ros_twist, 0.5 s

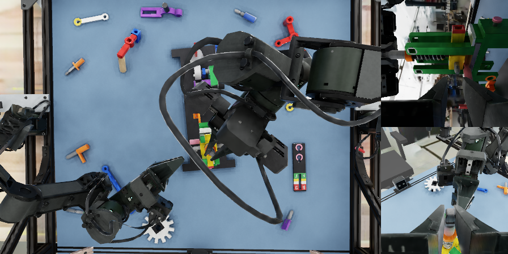R -51 -23 262, -68 54 -50, 62 78 0, 9. L -85 48 150, 59 -81 1, 0 0 -100, 16. Camera 4 2 697, -2 3 -100, 0 -100 -3

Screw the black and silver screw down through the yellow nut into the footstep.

right_twist: {linear: {x: 0.001, y: 0.000, z: -0.011}, angular: {x: 0.00, y: 0.00, z: 0.00}}
right_gripper: {position: 0.000}
left_twist: {linear: {x: 0.000, y: 0.000, z: 0.000}, angular: {x: 0.00, y: 0.00, z: 0.00}}
left_gripper: {position: 0.015}
